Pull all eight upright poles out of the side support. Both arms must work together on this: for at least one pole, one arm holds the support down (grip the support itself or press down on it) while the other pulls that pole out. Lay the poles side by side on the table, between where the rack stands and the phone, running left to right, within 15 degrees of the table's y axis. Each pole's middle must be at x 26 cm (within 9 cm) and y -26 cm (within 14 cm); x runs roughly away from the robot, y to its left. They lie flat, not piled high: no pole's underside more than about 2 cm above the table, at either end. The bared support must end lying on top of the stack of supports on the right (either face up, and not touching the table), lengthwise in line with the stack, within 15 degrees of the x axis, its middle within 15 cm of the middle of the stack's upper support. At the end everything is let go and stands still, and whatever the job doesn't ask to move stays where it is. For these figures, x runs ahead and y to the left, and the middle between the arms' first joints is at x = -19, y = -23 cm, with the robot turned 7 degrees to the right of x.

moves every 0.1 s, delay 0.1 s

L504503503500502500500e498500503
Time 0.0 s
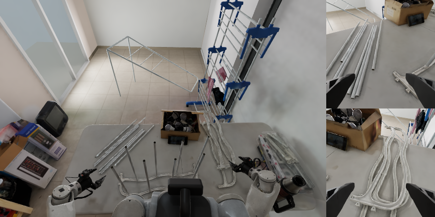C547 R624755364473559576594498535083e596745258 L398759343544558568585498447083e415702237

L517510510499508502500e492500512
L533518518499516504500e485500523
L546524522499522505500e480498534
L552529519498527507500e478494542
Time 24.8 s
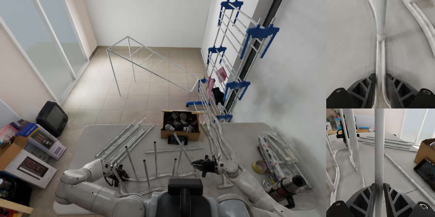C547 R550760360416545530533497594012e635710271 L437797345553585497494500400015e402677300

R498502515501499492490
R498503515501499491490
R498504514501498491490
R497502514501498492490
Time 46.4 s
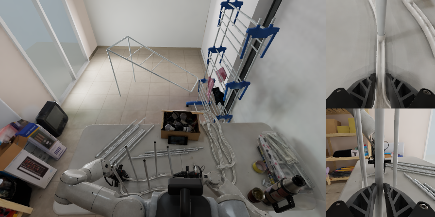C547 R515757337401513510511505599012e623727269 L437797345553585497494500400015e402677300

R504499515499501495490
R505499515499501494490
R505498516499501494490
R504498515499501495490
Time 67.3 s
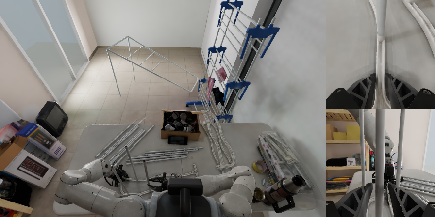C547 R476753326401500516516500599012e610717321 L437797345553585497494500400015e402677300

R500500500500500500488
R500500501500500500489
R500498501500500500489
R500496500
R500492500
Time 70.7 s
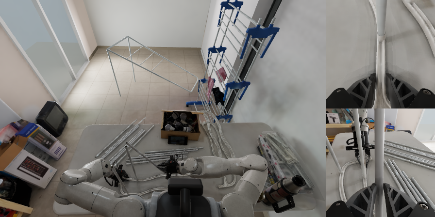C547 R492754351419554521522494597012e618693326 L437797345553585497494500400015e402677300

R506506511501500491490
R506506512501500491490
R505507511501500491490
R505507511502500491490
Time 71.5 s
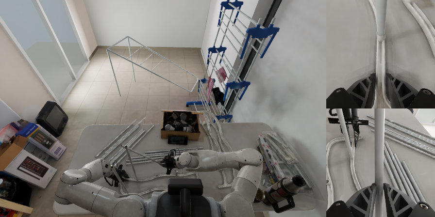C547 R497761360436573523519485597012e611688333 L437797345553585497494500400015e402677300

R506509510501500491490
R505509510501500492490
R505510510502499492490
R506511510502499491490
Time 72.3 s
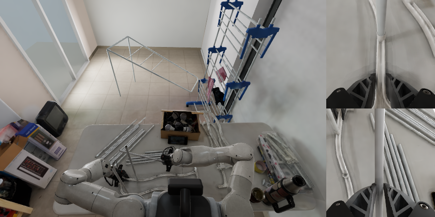C547 R501769367455585526513477596012e601685339 L437797345553585497494500400015e402677300

R505511509501499492490
R506511509501499492490e482487509
R505510509502499492490e480485509
R507510511502499491490
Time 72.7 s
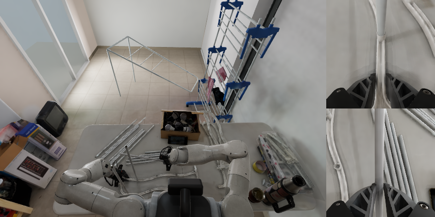C547 R503774371465589527508474596012e595683342 L437797345553585497494500400015e402677300

R507512510502499491490
R506512509502499492490
R505512507502499492490e479490506
R505512507501499492490e476487506
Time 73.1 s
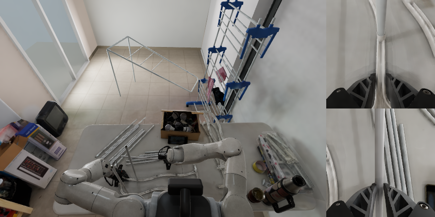C547 R505779373475592529504471596012e587680344 L437797345553585497494500400015e402677300

R506511510502499492490
R506511510502499492490
R505513506501499492490
R505514504501498493490e476493503
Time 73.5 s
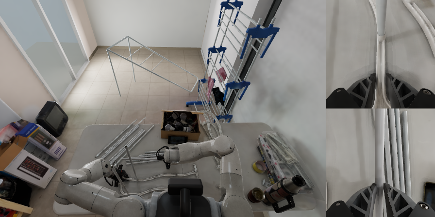C547 R507783377485594531499468595012e578678346 L437797345553585497494500400015e402677300

R505515504501498493490e474491503
R507512509503498492490
R506512508502498492490
R504510504501499494490
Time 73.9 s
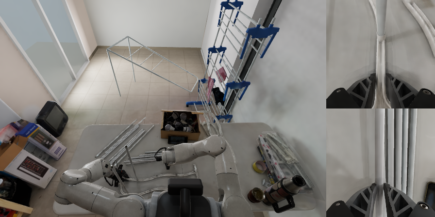C547 R509789379494594533492466594012e570676346 L437797345553585497494500400015e402677300

R502508502501499496490e482494500
R502510501e483495500
R502511503
R502511502
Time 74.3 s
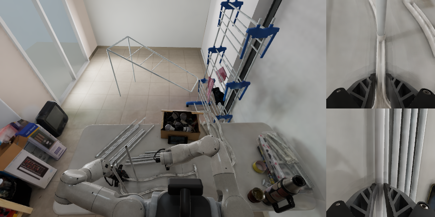C547 R509793380497594534490465593012e564677346 L437797345553585497494500400015e402677300

R500510499
R500505500500500500514
R501502500500500500508e492494499
Re491492499
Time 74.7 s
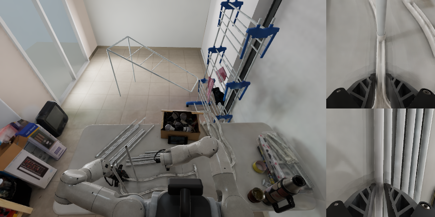C547 R509796379496594533491466594020e563678346 L437797345553585497494500400015e402677300

R502499503
R501495499
R500489496
R497487496499500508520
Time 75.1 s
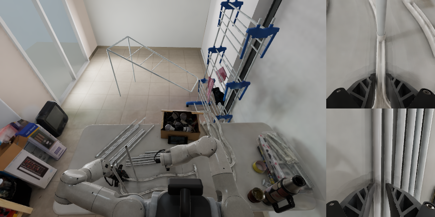C547 R509793379497594534490466593020e564675346 L437797345553585497494500400015e402677300

R494487496498499517520
R495488496497499519511
R493488494496498518500e530492497
R493488494497498518500
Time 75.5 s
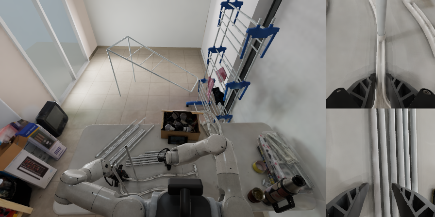C547 R505788377471591529497469595039e575673345 L437797345553585497494500400015e402677300

R495489495497499518500
R496490493496499518500
R495490493496499518500
R495491492496499518500
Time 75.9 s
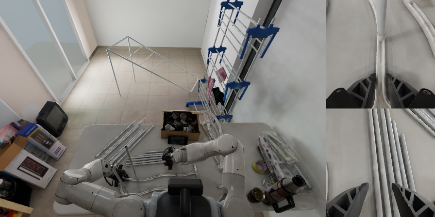C547 R502783375446581524503473596039e587673344 L437797345553585497494500400015e402677300

R494491492496498518500
R498496495497499510500
R502501499
hold
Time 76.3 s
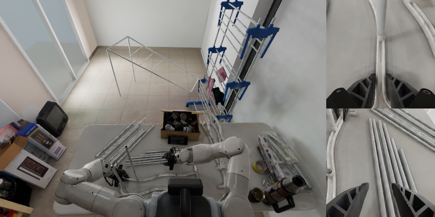C547 R500780373434572520505477597039e594677342 L437797345553585497494500400015e402677300

hold
R491499493499499504500e500505500
R466493476497496512500e501519500
R438481457495494523500e502537499
R423464445492494532500e503550495
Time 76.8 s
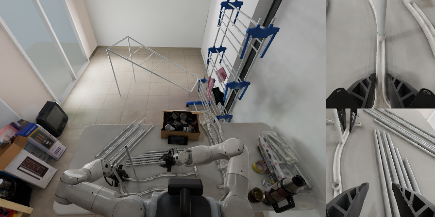C547 R487776364421560514503482598039e594684341 L437797345553585497494500400015e402677300

R426448446491495536500e504557489
R439437456492498537500e504557484
R457436469493501534500e503551481
R476447483494503527500e503540482
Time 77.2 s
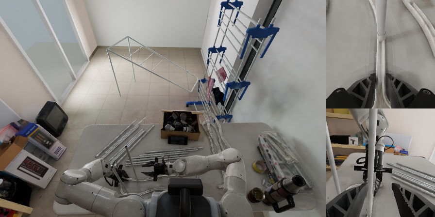C547 R462752345401514505505496600039e596704337 L437797345553585497494500400015e402677300

R489467493496503517500e502525487
R496487498499501506500e501510495
R499497499
hold
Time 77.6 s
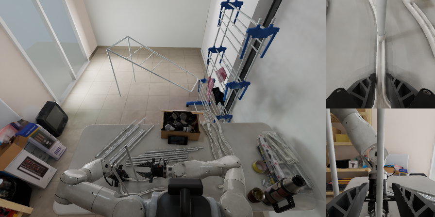C547 R459743343400500507507499600039e596712333 L437797345553585497494500400015e402677300

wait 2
R495499501499500500493
R490500502499500500493
R492499502500500501495
R493500501500500500493
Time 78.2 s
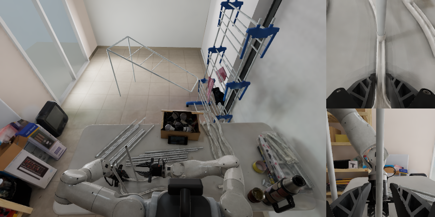C547 R457743344400500507507500600033e594712334 L437797345553585497494500400015e402677300

R491500501500500500493
R490499501
R492500502
R493500502
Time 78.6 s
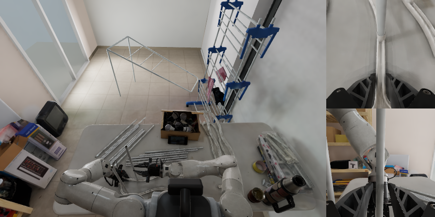C547 R454743344400500507507500600026e591713334 L437797345553585497494500400015e402677300

R495500502
R497500501
R498500501500501500473
R499500501500500500473
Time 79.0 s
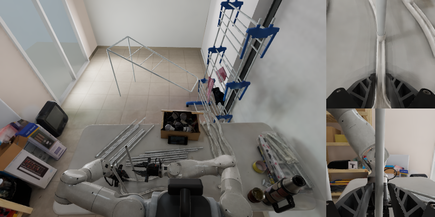C547 R452743344400500508508500600012e590714335 L437797345553585497494500400015e402677300

R499500499500500500488
R499499500500500500489
R499498500500500500489
R499496500
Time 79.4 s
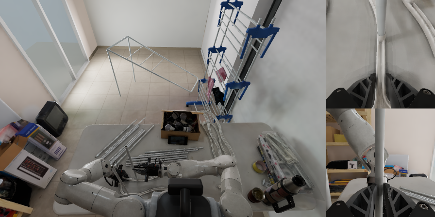C547 R452743344400500508508500600012e590713335 L437797345553585497494500400015e402677300

R499492500
R500489500
R500486500
R500485501
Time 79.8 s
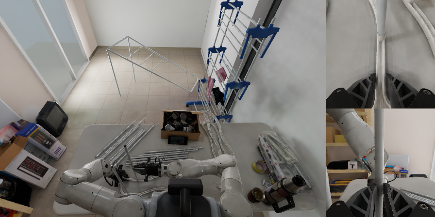C547 R452740344400501507507500600012e590712335 L437797345553585497494500400015e402677300

R500489501
R501495501
hold
hold
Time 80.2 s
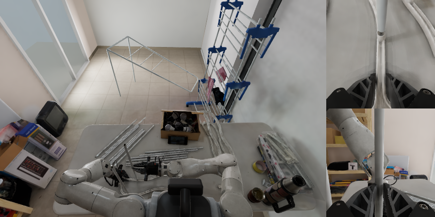C547 R452737344400500507507500600012e592710336 L437797345553585497494500400015e402677300

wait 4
R505500504500501495490
R510499507501502490490
R511495508502501489490
R511497507501501489490
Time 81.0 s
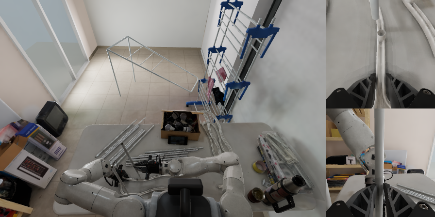C547 R455738346401512509509498600012e594706337 L437797345553585497494500400015e402677300

R512499507501501489490
R512500507502501490490
R511501508502501490490
R511504507501502490490
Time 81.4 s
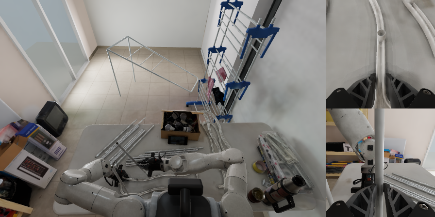C547 R460739350405528512511495599012e597699338 L437797345553585497494500400015e402677300

R510503507501502491490
R510505507501501491490
R510505508501501491490
R511506507501501491490
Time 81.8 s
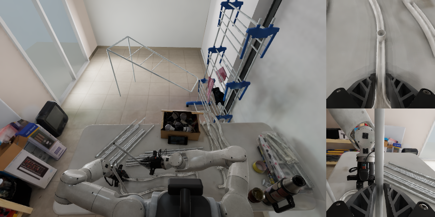C547 R465741353410541514512492599012e598694339 L437797345553585497494500400015e402677300

R510506506501501492490
R510507507501501492490
R510508506501501492490
R510508507501501492490
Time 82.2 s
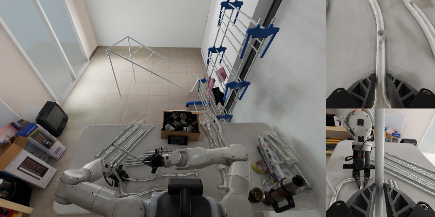C547 R469744356416552517513489599012e598690340 L437797345553585497494500400015e402677300

R510509506501501492490
R509509506501501492490
R509509506501501492490
R509509507501501492490
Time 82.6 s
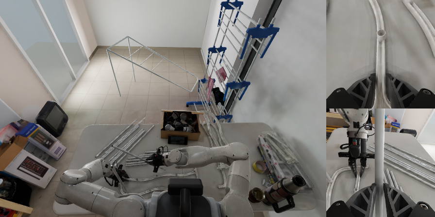C547 R473748358423561519513486598012e598687340 L437797345553585497494500400015e402677300

R509510507501501493490
R509509507501501493490
R509510506500501492490
R508510506501501493490
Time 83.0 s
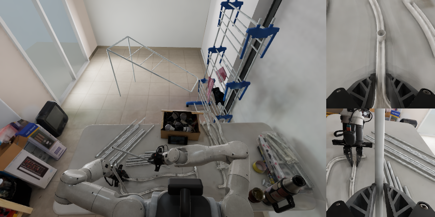C547 R477752361431569521512483598012e596684341 L437797345553585497494500400015e402677300

R509510506501501493490
R509511506501501493490
R508510507501501493490
R509511506500501493490
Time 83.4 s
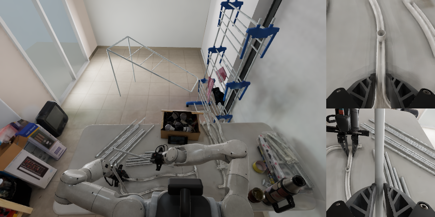C547 R481756364438575523512480597012e594683342 L437797345553585497494500400015e402677300

R509510506501501493490
R509511506501501493490
R508511505501500494490
R509511506500500494490
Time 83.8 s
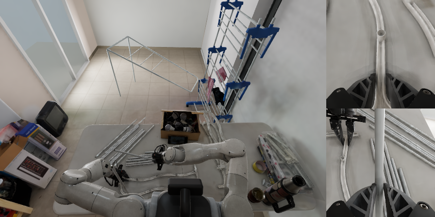C547 R485760366446580525511478597012e592682343 L437797345553585497494500400015e402677300

R509511505500501493490
R508511506501501493490
R508511505501500493490
R509511506501500493490
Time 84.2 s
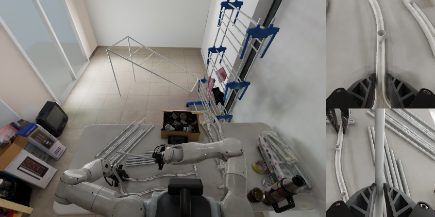C547 R489765368454585526510476597012e589680344 L437797345553585497494500400015e402677300

R508511506501500494490e488489503
R508511505501501494490e487488503
R509511507502501493490
R509512506501500493490
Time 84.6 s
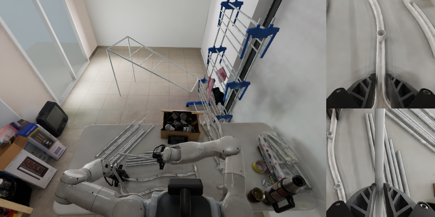C547 R492769370463588528508473596012e585677345 L437797345553585497494500400015e402677300

R509512505501500493490
R509512505501500493490e486491503
R508512505501500494490e484489503
R509511507502500494490
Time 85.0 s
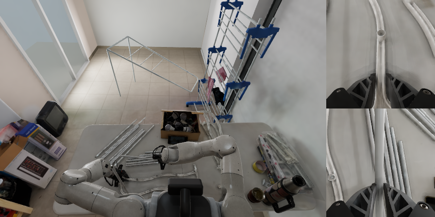C547 R495774372471591529506471596012e580676345 L437797345553585497494500400015e402677300

R509512505501500493490
R508513503501499493490
R507514502501499494490e482493502
R507515502500499494490e480492501
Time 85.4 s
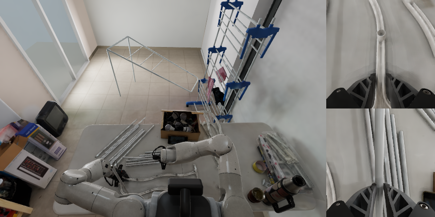C547 R498779373479593530503470595012e575675346 L437797345553585497494500400015e402677300

R508512506502499493490
R508512505501500493490
R506514500501499494490
R505515498501498494490e480497500
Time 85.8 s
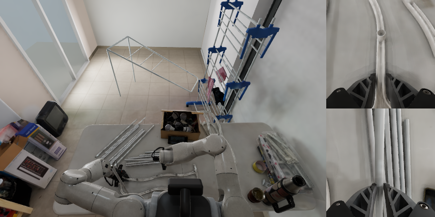C547 R501783375487594532499467594012e568673346 L437797345553585497494500400015e402677300

R505516497501497493490e476496499
R506513501502497493490
R506514500501498493490
R504512499501498495490
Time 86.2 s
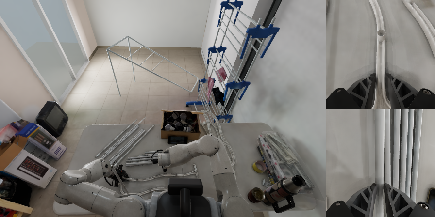C547 R504789375495594534492466594012e561674345 L437797345553585497494500400015e402677300

R501512499e486501498
R501514500e487502499
R501511502
R501510501
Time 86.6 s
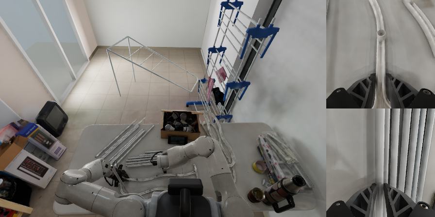C547 R504794375496594534490465593012e557675345 L437797345553585497494500400015e402677300

R500506499500500500514
R500503499500500500508
hold
R499502499
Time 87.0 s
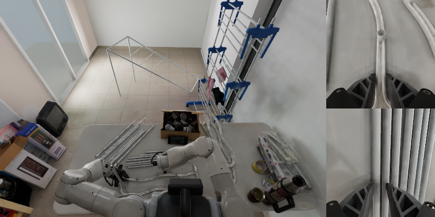C547 R504795375496594535490465593020e557676345 L437797345553585497494500400015e402677300

R500496497
R500490495
R499487494496499507520e513483500
R497488493492497514520e526482500
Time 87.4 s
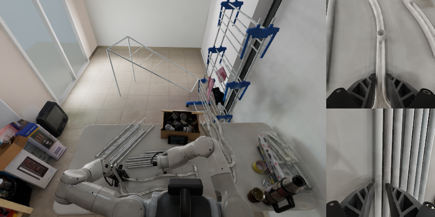C547 R503792372492595531491468594029e561673345 L437797345553585497494500400015e402677300

R502488494492496516511
R501488492492497516500
R501488491491497515500
R500488491491496516500
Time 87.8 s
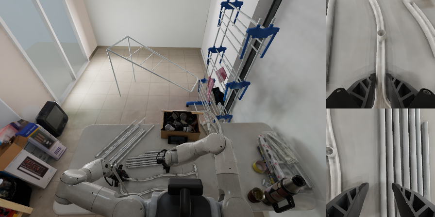C547 R502787369468593517492479598039e573669345 L437797345553585497494500400015e402677300

R501489492492497516500
R501490492492497516500
R501495495495498509500
R503501499
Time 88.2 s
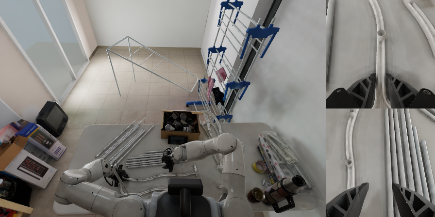C547 R502783366449586506491488599039e583669344 L437797345553585497494500400015e402677300

hold
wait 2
R499509479498498504500e506508500
R493522430493495513500e517525498
R489524388487495520500e525539495
